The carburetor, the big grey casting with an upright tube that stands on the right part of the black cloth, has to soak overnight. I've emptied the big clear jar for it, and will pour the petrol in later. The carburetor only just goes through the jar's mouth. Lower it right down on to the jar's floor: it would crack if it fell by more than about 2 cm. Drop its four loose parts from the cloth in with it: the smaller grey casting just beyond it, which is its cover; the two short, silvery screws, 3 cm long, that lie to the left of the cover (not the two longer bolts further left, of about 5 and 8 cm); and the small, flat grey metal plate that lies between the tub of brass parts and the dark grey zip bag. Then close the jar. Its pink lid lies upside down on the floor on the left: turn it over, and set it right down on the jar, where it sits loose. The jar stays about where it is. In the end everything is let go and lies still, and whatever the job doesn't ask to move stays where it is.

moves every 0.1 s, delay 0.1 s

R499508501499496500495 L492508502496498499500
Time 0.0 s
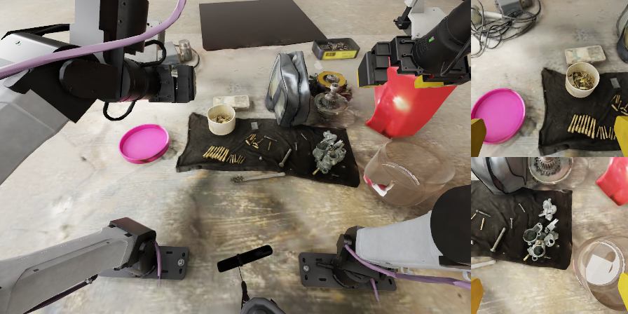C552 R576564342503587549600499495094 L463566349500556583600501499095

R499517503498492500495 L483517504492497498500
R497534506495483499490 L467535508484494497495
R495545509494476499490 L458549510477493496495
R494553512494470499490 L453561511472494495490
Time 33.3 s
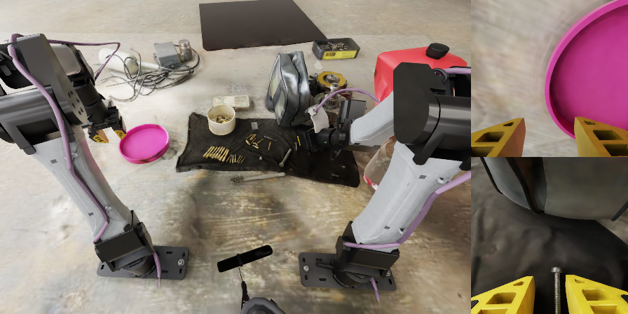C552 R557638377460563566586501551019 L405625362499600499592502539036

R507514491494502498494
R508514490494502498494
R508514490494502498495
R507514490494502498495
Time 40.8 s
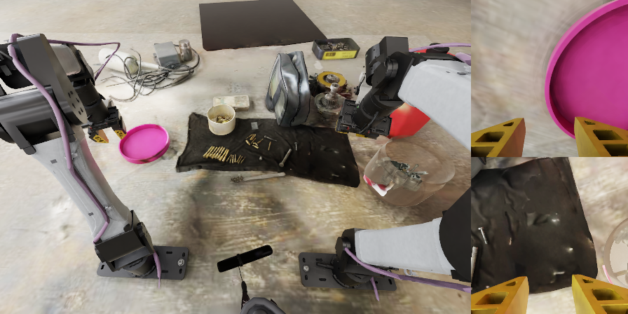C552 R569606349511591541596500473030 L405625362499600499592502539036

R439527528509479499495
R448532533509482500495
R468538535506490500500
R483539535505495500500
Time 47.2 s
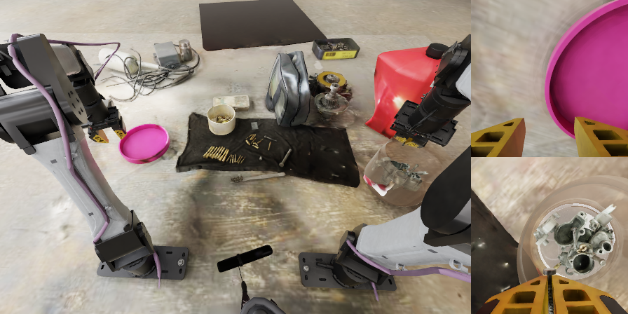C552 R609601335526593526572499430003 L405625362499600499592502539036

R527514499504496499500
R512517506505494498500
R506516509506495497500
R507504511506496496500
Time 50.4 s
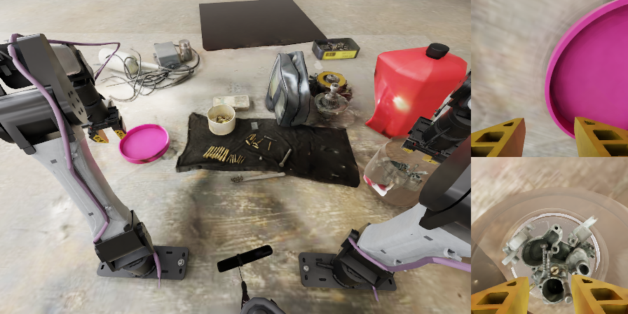C552 R615609334525593527574500433030 L405625362499600499592502539036

R502494502
R502494502
R502483502
R502472502
R487462510504496498500
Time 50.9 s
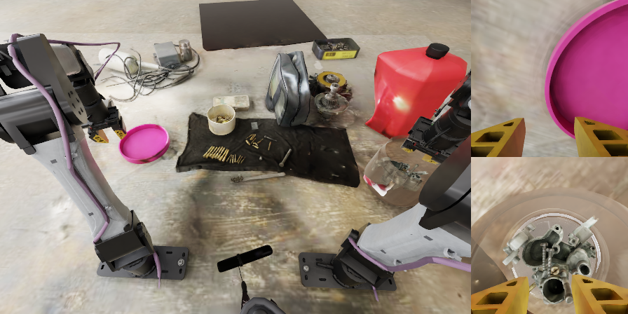C552 R615608334525593528574501433030 L405625362499600499592502539036

R471457518505492497500
R447468525506486498500
R432480529507484498500
R429491530507484498500
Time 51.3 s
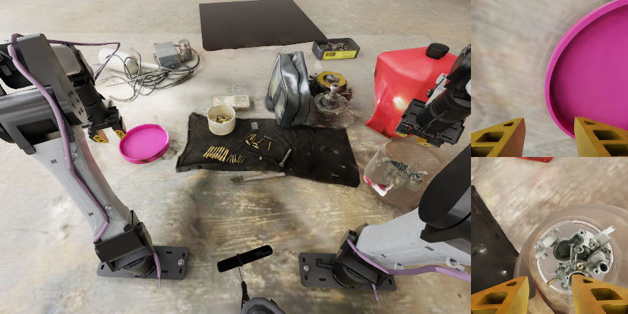C552 R601598343522590538584502445030 L405625362499600499592502539036

R430500530507486498500
R434505532508488498500
R437506535510489497500
R438506537512489497507
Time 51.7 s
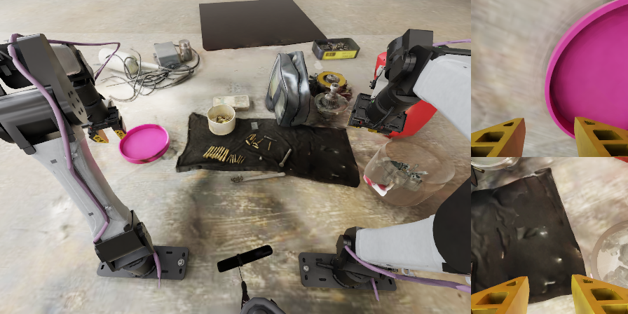C552 R576601352513588545594504466030 L405625362499600499592502539036

R438508539512489497507
R438511542511489497507
R437512543511489498500
R436510543512489498505
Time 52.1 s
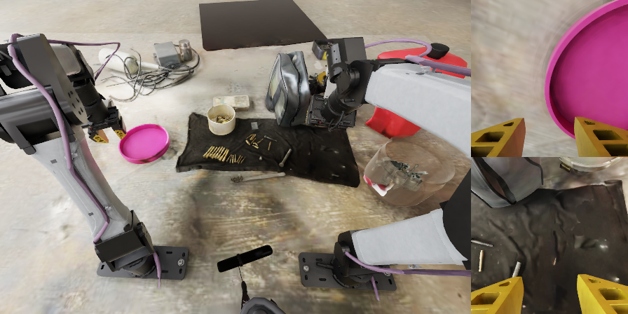C552 R553606362506585553599503485039 L405625362499600499592502539036

R435508544513488498500
R433505546514488499505
R431501549515487500500
R438503552516489500500
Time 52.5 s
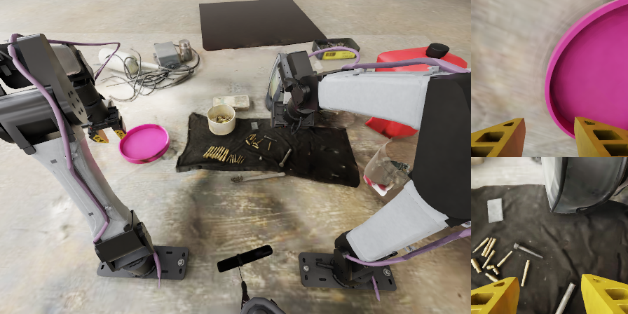C552 R532615372498582557600501502045 L405625362499600499592502539036

R446507552515490501500
R466515547512495500500
R480519542509498500500
R489513534508499500500
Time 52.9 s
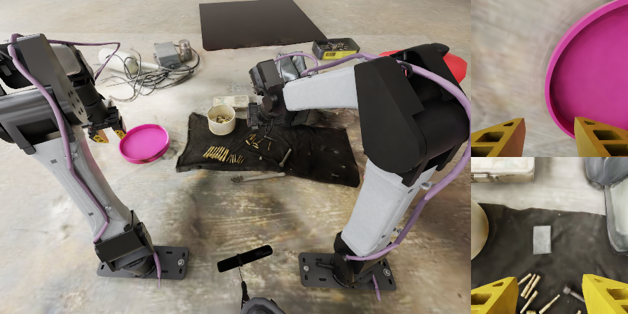C552 R519624383493579561599501511045 L405625362499600499592502539036

R493506529508500501500
R494496523508500501500
R495491519507500501500
R497489516506500501500
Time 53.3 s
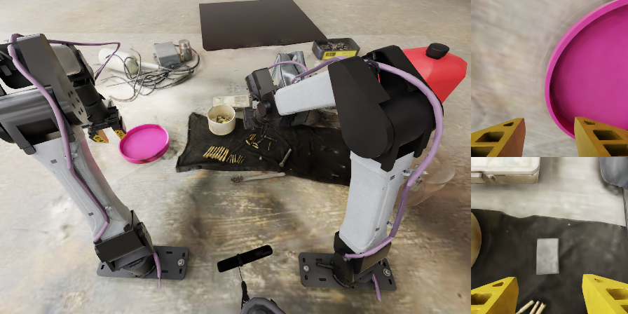C552 R517628387492577563599501512045 L405625362499600499592502539036

R498491513505501501500
R499493512504501500500
R499493511504501500500
R499493511504501500500
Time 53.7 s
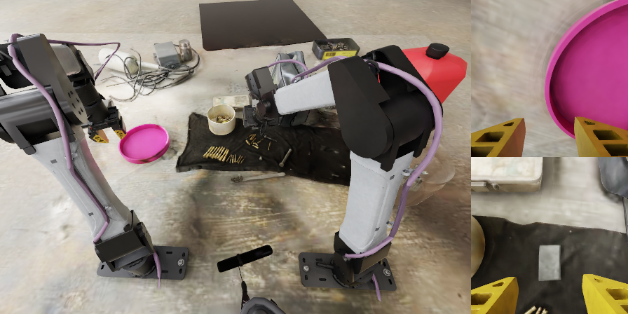C552 R517627388491576564599501512045 L405625362499600499592502539036

R499493510504501500500
R499493511504501500500
R499494510504501500500
R499494510503501500500
R499494510503501500500
R499494510503501500500
R499494510503501500500
R499495509503501500500
R500495508503501500500
R501498505
R501499504
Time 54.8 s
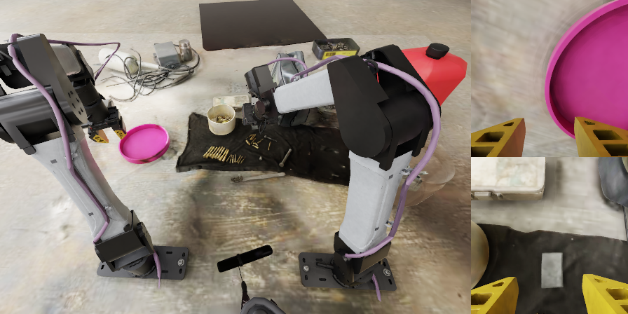C552 R516626389491575565599502512045 L405625362499600499592502539036

R501499504
R502499504
R502499504
R502499504
R501499503
R501499503
R501499503
R501509507 L499509500
R501519510501503499500 L498517501
R501527511501504499500 L498527500
R501528511501504499500 L497534501500499499500
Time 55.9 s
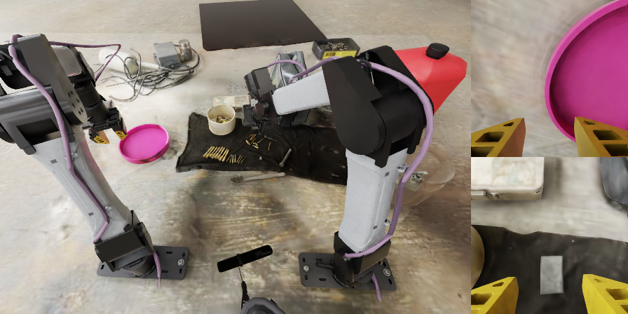C552 R517631390493576565599500511045 L405628362499600499592502539036

R500519510503504500500 L497533501
R500512509504503501500 L496528503
R500509505504503502500 L496521503
R501510499503503502500 L497517503
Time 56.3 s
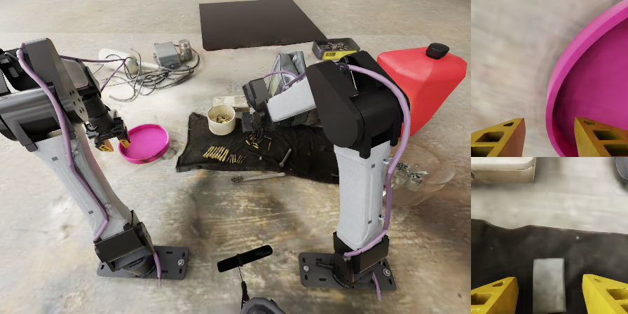C552 R516637392494575566599500510045 L405636362499600498592502539036

R502514493502502501500 L498513501
R503518488 L499510500
R502516489 L499507500
R504516489497502499500 L500507499
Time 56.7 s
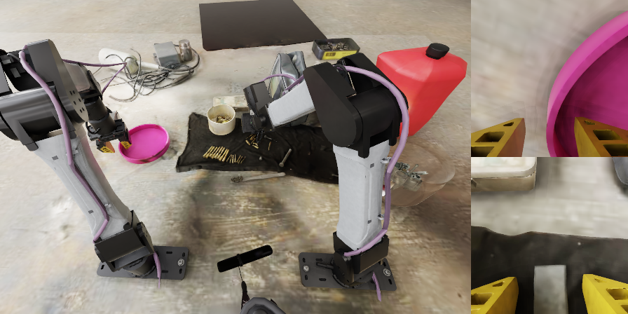C552 R517638393493571570600501509045 L404638363498600499592502539036

R504516489496502499495 L500507498499500499495
R504516488495502499495 L500507498499500499495
R504516488495502499494 L500507498498500499490
R503516488495501499494 L501507498498500499490
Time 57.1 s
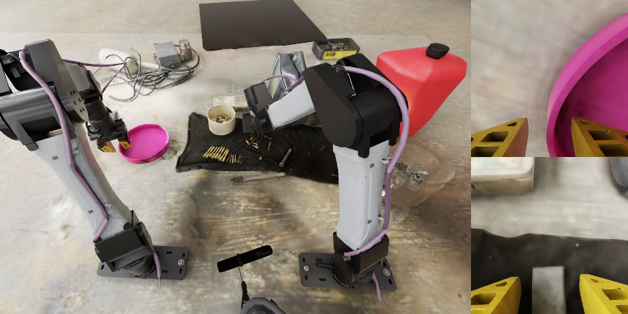C552 R517638393493571570600501508039 L404638363498600500592502539028

R503516488495501499494 L500506498499500499490
R503516488495501499494 L500505499499500500490
R503516488495501499494 L500505499499500500490
R503516488495501499494 L500505499499500500492
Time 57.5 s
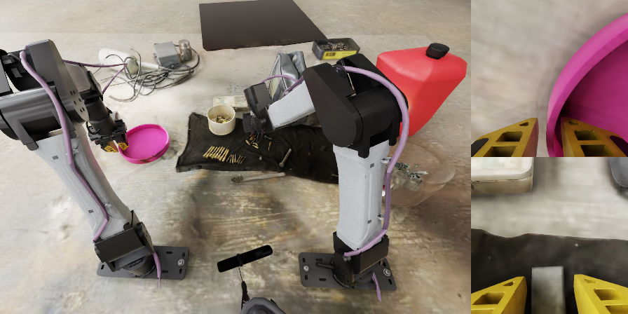C552 R517638393494571570600501508030 L404638363499600499592502539013

R503516488495501499494 L500505499499500499494
R502515488494500499494 L500505499499500499495
R501515488494499498494 L500505499
R501515488493499498494 L500505499
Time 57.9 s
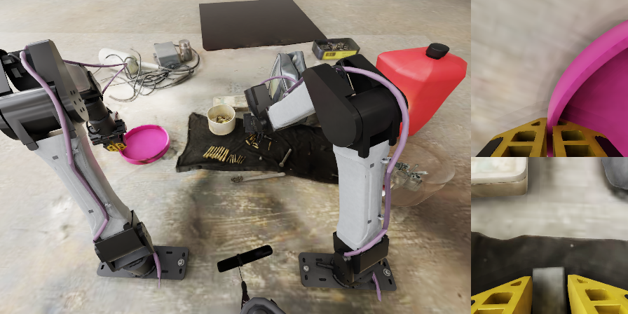C552 R518638393495570571600501506023 L404638363498600499592502539002

R501515488493499498494 L500504499
R501515488493499498495 L500505499
R500515488493499498495 L500504499
R500505489493499498507 L500494499502500501500
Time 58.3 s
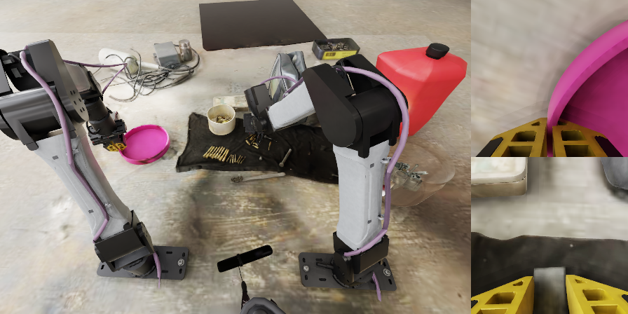C552 R518638393495570571600501506022 L404638363498600499592502539002

R500494490493499498500 L500483499505500502500
R502470491494499499500 L500465500509500504500
R505448491495498499500 L500447501513500506500
R524438482495504500500 L498436506518500507500
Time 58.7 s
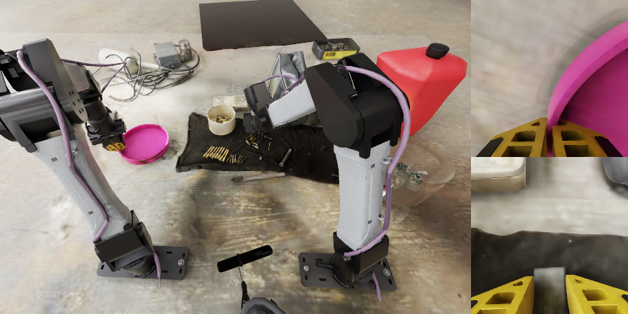C552 R519637389496576565600499506022 L404633363496600504592502539002

R539429480498510503500 L499437507520501507500
R554430477500516504500 L501451506522503507500
R565442470499519504500 L502464507523505506500
R568455464496519503500 L501469511526507507500
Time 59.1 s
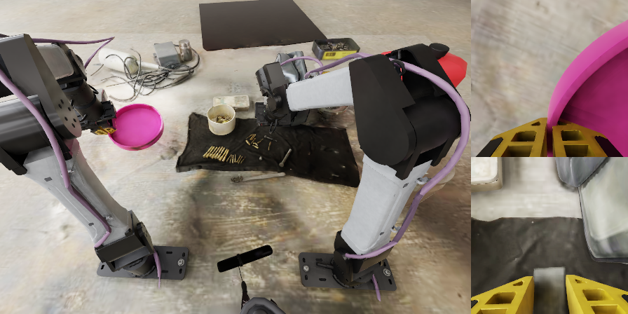C552 R532620382502579561600501494022 L405617363489597523592501539002

R567461461495519503500 L499467519530508508500
R566460461496518503500 L497462524533508510500
R565458461497518504500 L497459527535508510500
R564459460498517503500 L496457529535508511500
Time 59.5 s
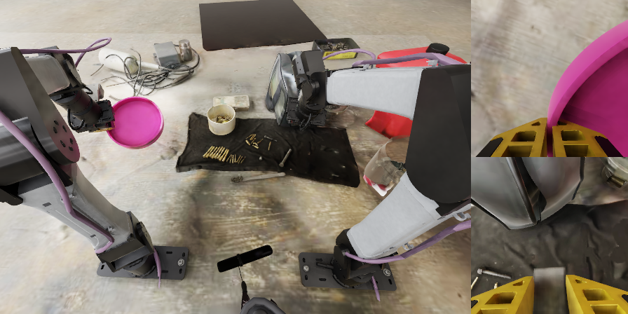C552 R555612369513584552596502473022 L406611364486588545594498534002

R563460460497517503500 L496455529536509511500
R562462459497516503500 L497453529536509512500
R562462459496515503500 L497451528537509512500
R563461462498513502500 L498450527535509512500
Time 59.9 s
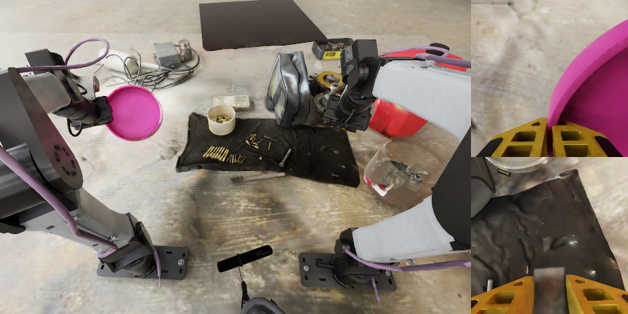C552 R577606355520589540588502452022 L406605369484573567596496528002

R563461465500511501500 L498450525534509512500
R564469465501509500500 L498453522529508511500
R564475466501507499500 L499457519525507510500
R561480471501505498500 L499462515520505508500
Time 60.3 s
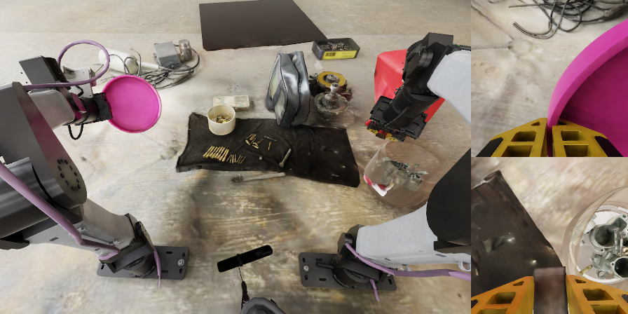C552 R599602342523593529576501435022 L405599373484556581597496522002

R558483476502503497500 L500468511516504507500
R541496489503499497500 L500472507512503506500
R526510497503496496500 L500475506510502505500
R513512505505494496500 L500476505509502505500
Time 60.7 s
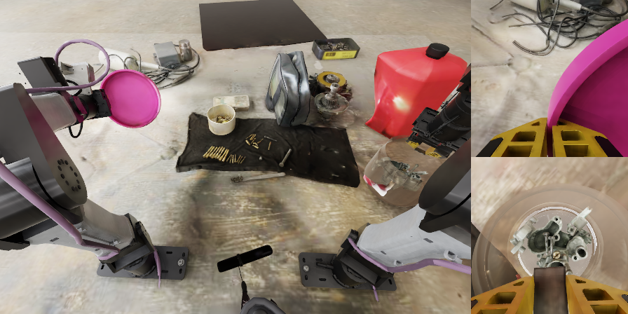C552 R614604332524594524570500429022 L405597374484551584598497520002

R508511508506495495500 L500476505509502504500
R510499511507496494500 L500477505509502504500
R511490512507497493500 L500477505509502504500
R511485512507497493500 L500477505509502505500
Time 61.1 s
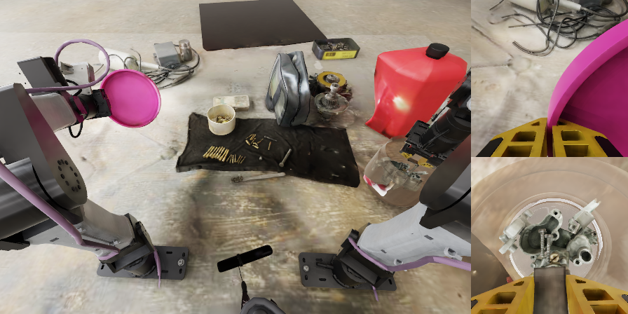C552 R613611332522595524573500431022 L405597375484551584598497520002

R510486510507498494500 L499477505509502505500
R509486509506498494500 L499477504509502505500
R509486509506498495500 L500477504509502504500
R508487508506498495500 L500477504509502504500
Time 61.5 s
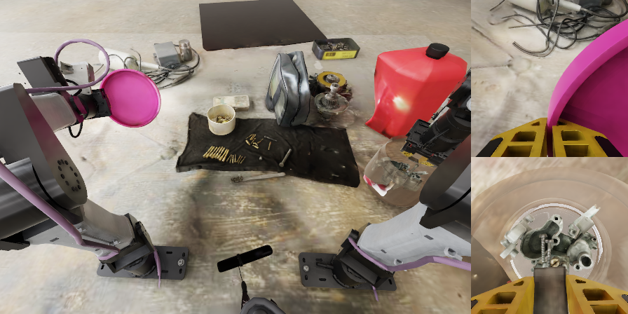C552 R613610333523594525573501431022 L405597375484551585598497520002

R508487508506498495500 L500477504509502505500
R508487508505498495500 L500477504509502505500
R508487508505498495500 L500478504509501505500
R508487507505498495500 L500478504509501504500
R508486508505498495500 L500478504508501504500
R509486508506498495500 L500478504508501504500
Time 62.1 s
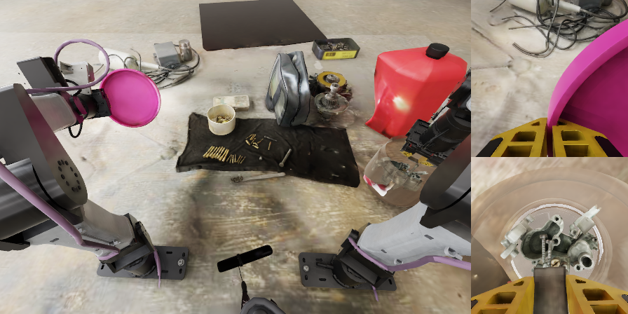C552 R613611333522594525573501431022 L405597375484551585598497520002

R509486507506498495500 L500478504508501504500
R508486508506498494500 L500478504508501504500
R508486507505498494500 L500478504508501504500
R508486507505498494500 L500478504508501504500
R508486507505498494500 L500480504508501504500
R508486507505498494500 L500486504506501503500
R508486507505498495500 L500494503503501501500
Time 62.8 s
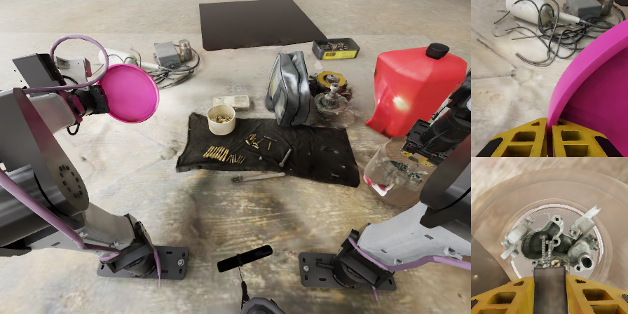C552 R613611333522594525573501431022 L405591375483544588598499520002

R508486507505498495500 L501499502
R508486507505498494500
R508486507505498494500
R508486507505498494500
R508486507505498495500
R506490505504499496514
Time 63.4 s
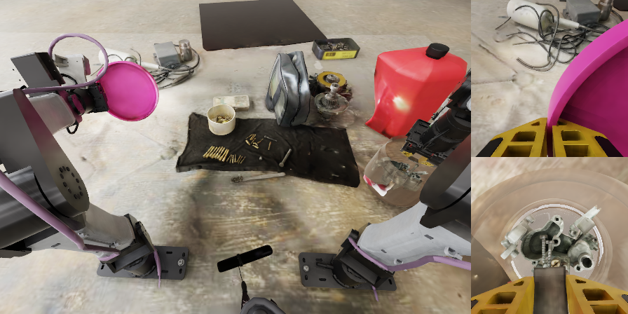C552 R613611333523594525573501432022 L405591376483544588598499519002

R503494502502500498500
R501497500501500499515
R499499499500501500507
hold
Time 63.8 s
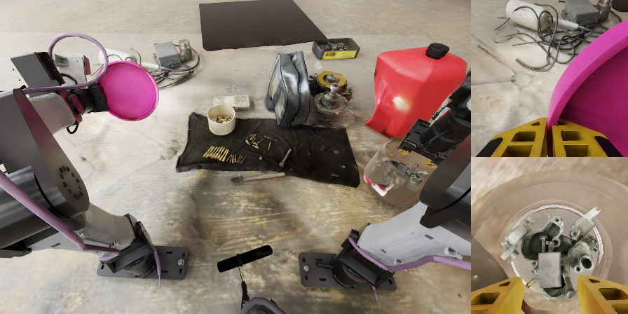C552 R613611333522594525573501432041 L405591376483544588598499519002

hold
R501486499
R501474500
R491456503503497499500
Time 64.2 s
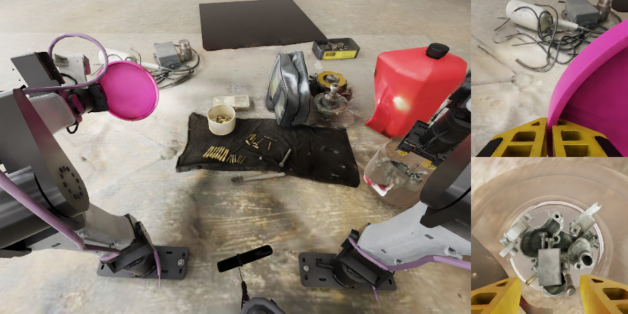C552 R612611332521595523573501431041 L405591376483543589598499519002

R483440507507492499500
R456446510512482500500
R432455510516473502500
R416465511518467504506
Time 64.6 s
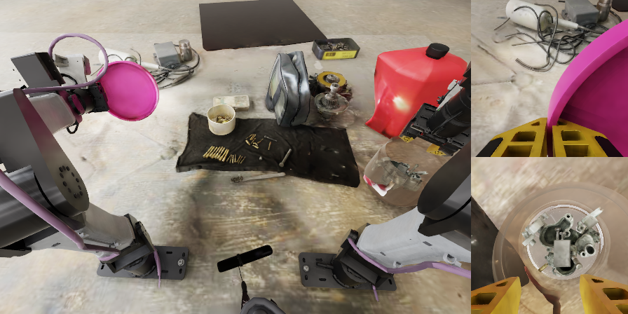C552 R604596335518592534581505441041 L405591376484544588598499519002

R412473512518465505506
R414476514518464506506
R415476515519464505500
R417473516521465505505
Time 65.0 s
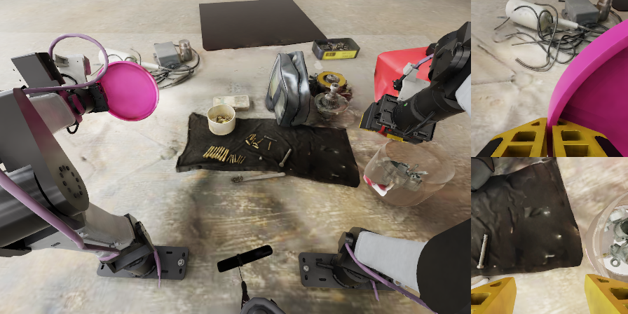C552 R576591338497587550595517476049 L405591376484544588598499519002

R418470518523465505500
R418468520525466506505
R418467522525467506500
R418465522526467507500
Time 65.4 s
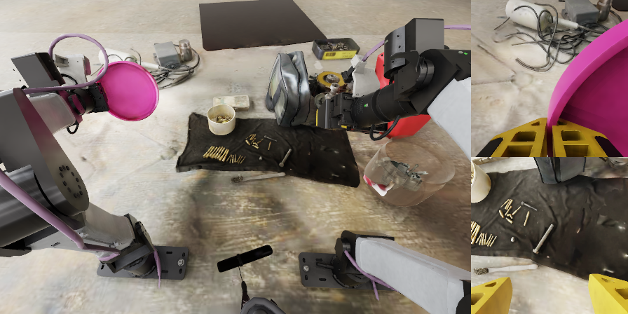C552 R549587342472578556596523517055 L405591376484544588598499519002

R418463522526468508500
R418463524526468509505 L512498500503504500500
R417464525526467509505 L524496501506507500500
R429464528527465509500 L544494501511512500500
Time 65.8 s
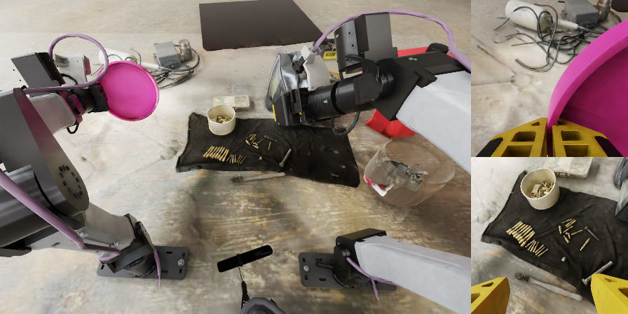C552 R523582346448566554583523551059 L406592376485543589599499517002

R441461530528464510500 L561489501515516499500
R454457532529464511500 L569481502520518499500
R461455531530463511500 L568476503522518499500
R470457527529466511500 L566475503523517499500
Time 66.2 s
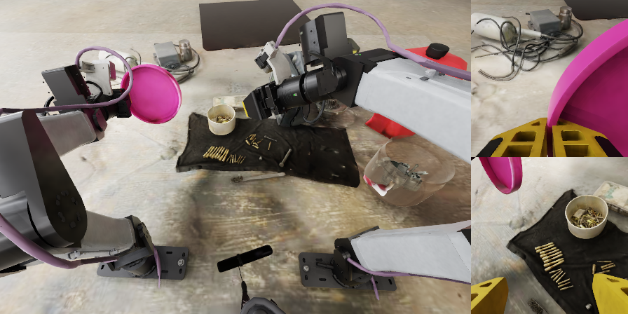C552 R508581355428555542560520578059 L428592376503531595600496498002

R475461521526469510500 L565475502523517498500
R480465513523474509500 L559474501522515498500
R484468509520479507500 L552474501521513498500
R490471504516485506500 L538478501518510498500
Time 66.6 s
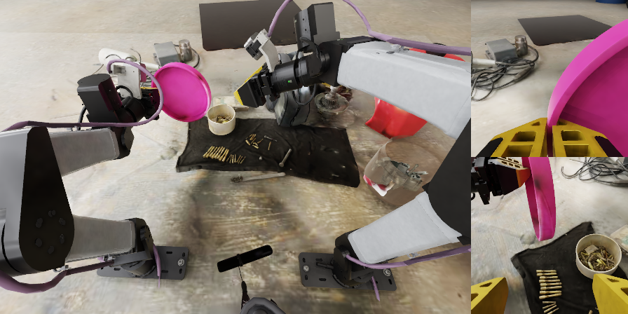C552 R502578361416546530539512592059 L449587377523513597597497478002

R494474502513490505500 L526485501514506499500
R497477501510494504500 L512490499509502499500
R498479502509496504500 L505492499506500499500
R498480502508497503500 L500495498503499499500
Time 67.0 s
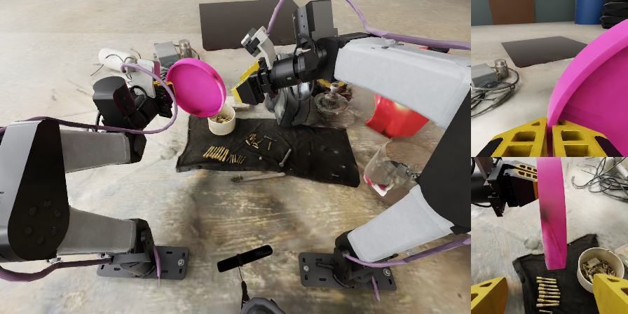C552 R501576361414543527533508594059 L456584378529502596596499471002

R498480503508497503500 L499499498
R499480503508497503500 L499502498
R499480503508497503500 L499502498
R498480503508497503500 L499502498
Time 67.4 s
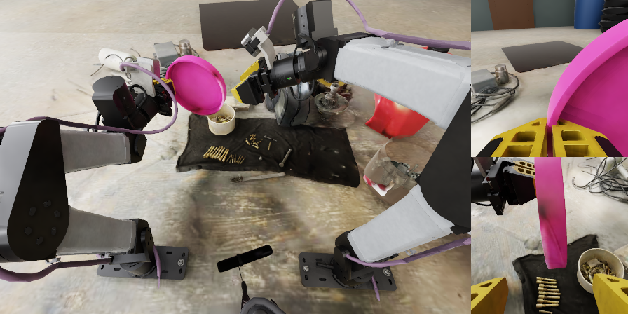C552 R501576361414543526533508594059 L456583378530501596596499471002

R499480503507498503500 L499502498
R499481503507498503500 L499502498
R499481503507498503500 L499502498
R499481503507498503500 L499502498
R499481503507498503500
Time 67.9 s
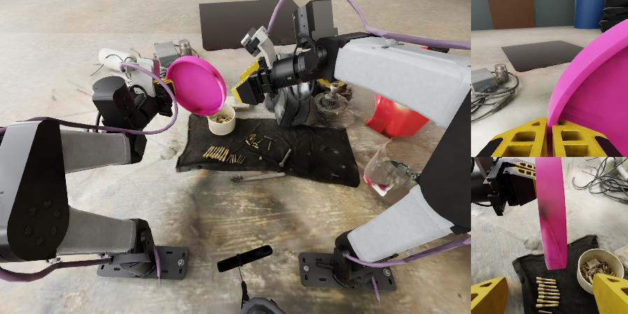C552 R501576361414543526533507594059 L456584377529502596596498471002

R499481503507498503500
R499482502507498503500 L499498500
R499486502506498503500 L500497500
R499491500504499502500 L500498500
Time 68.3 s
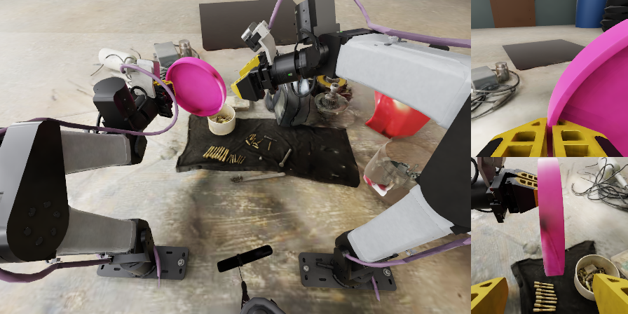C552 R501573362412540527531504595059 L456584377528502596596498472002

R500494500
R500495500 L500498499
R500495499 L500498500
R500496499 L500498500
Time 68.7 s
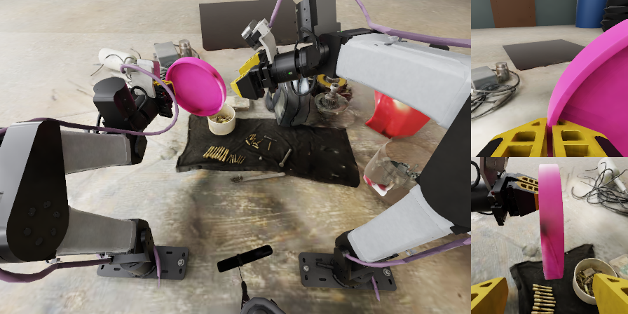C552 R501572362412539527531504595059 L456584377528502596596498472002

R500496499
R500496499
R500496499
R500496499
R500496499
R494502502
R488507505
R481512508500499500500
R477520510
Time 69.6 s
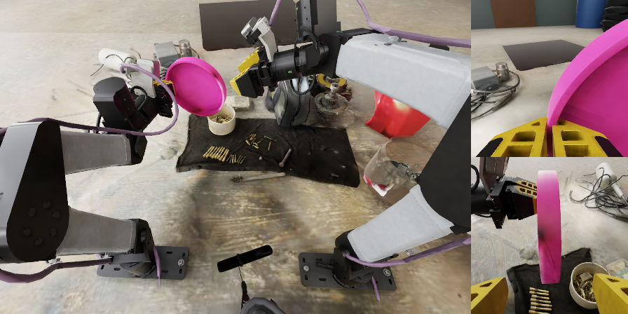C552 R499571363411537528530500595059 L456584377528502596596498472002

R477522510496501499500
R479518510497502499500
R482512509
R484511509
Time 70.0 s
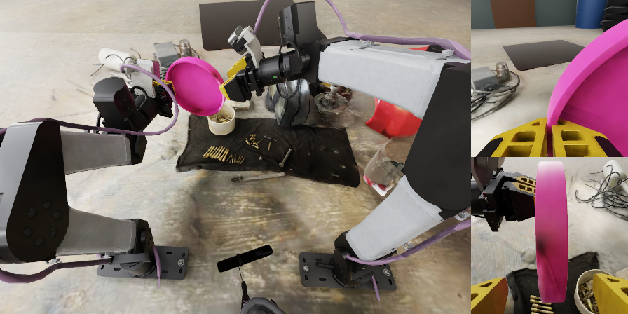C552 R492576365411538525528502596059 L456584377528502596596498472002

R489509508499503499500
R493506507499503499500
R496503505499503500460
R497503504499503500460
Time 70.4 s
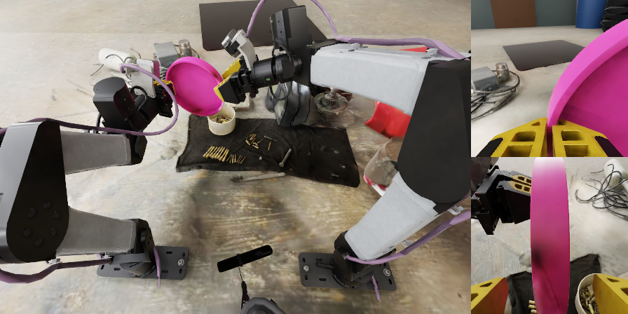C552 R490578366411538525528502596041 L456584377528502596596498472002

R497504504499502499460
R497505503499502499479
R497505502499502499480
R497505503499502499480
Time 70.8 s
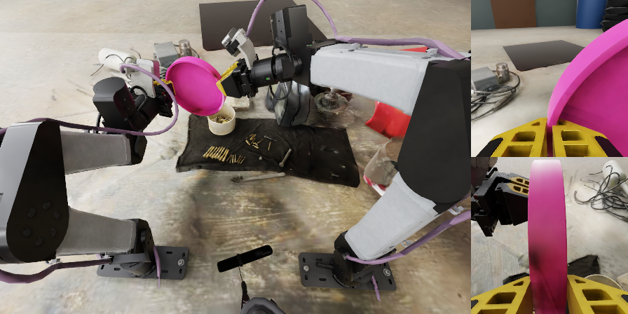C552 R490577366411537526529502596021 L456584377528502596596498472002

R497505503
R497505503 L500500500500500500529
R497505502 L500500500500500500529
R497505502 L500500500500500500518
R497504502
R498504502
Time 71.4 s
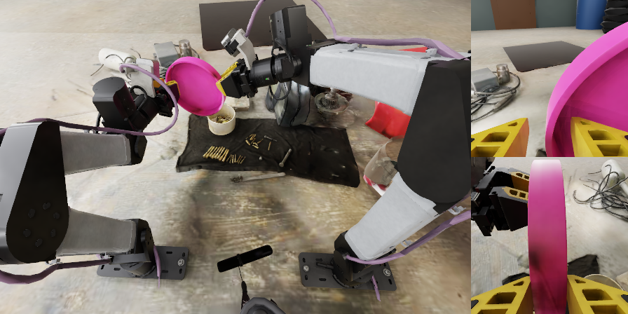C552 R490578366411538526529502596021 L456583377528501596596498472031

R498504502
R498504501 L497501490
R498504501 L494502480
R498504501 L496504469495503495500
R498504501 L499512465489505490500
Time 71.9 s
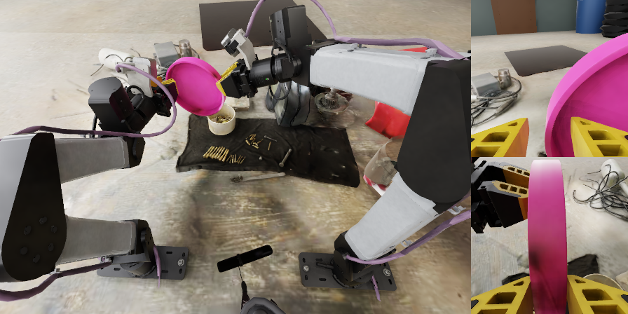C552 R490578366411538527530502595021 L454579373528497596596499472031

R498504501 L507518470480510481512
R498504501 L514523477473514474512
R503504499504501498490 L518528482467516469514
R509504497509501496490 L520526483465517467508
